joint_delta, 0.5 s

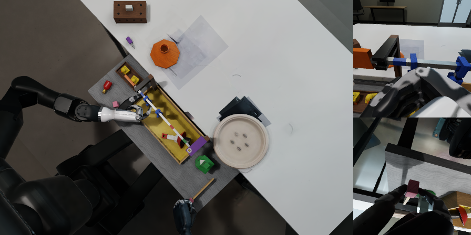R joints -38 -74 80 -11 -97 1 -25, 340 -276 -6, 62 5 -78, -29 94 -17, 16, tips -10 89 177, -15 127 187, -23 87 125, -40 84 125, -57 84 116. L joints -30 42 -55 -18 136 -4 -13, 448 135 106, 93 17 -32, 18 -98 2, 35, tips 21 93 170, 22 152 175, 26 104 118, 46 107 114, 62 108 107. Camera 437 -63 1102, 6 8 -100, 80 -61 0

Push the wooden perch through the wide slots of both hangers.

R465363481337551466538484t500500500i500500500 L499498500507502505505465t500507499i500491498
